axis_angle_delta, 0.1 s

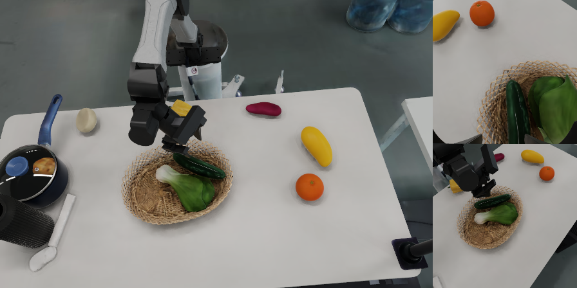R 428 -1 109, 28 60 -75, 83 -54 -12, 56. Camera 826 75 879, -46 -1 -89, 5 100 -4

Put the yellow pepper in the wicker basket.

position: -4.5 -1.6 3.5; rotation: -0.99 0.04 0.09 10.8; gripper: 6.4
